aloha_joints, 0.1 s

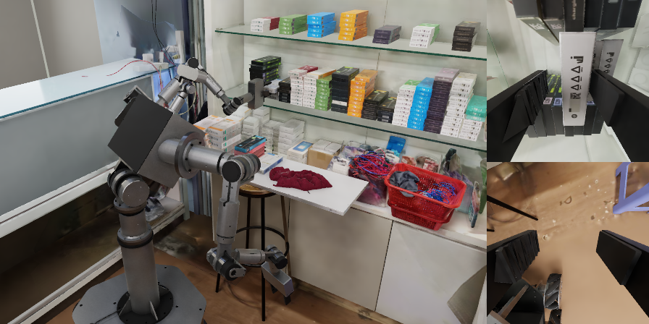R joints 119 -89 -60 -79 12 52 -10, 491 -394 -365, 26 2 -97, 2 -100 -2, 72. L joints -82 64 70 -98 -31 80 -45, 950 276 325, 95 32 0, 0 1 -100, 51. Base. Camera -417 -1339 928, 53 72 -44, 80 -60 0
[-1.438, 1.115, 1.224, -1.704, -0.546, 1.388, -0.784, 0.71, 2.073, -1.559, -1.042, -1.377, 0.207, 0.913, -0.173, 0.99, 0.000, 0.000, 0.000]

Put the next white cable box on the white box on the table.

[-1.438, 1.115, 1.226, -1.698, -0.544, 1.382, -0.784, 0.60, 2.073, -1.559, -1.042, -1.377, 0.207, 0.913, -0.173, 0.99, 0.000, 0.000, 0.000]
